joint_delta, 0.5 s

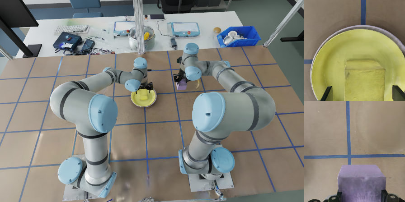R joints 86 -80 109 -120 -90 -3, 525 -260 156, 0 0 -100, 1 -100 0, 51. L joints -113 -117 -99 -54 91 -24, 519 14 73, -1 0 -100, 1 -100 0, 88. Camera -110 -14 1038, 50 -3 -87, -6 -100 0

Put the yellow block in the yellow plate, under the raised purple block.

R595521479501498595460 L622641453412500622500
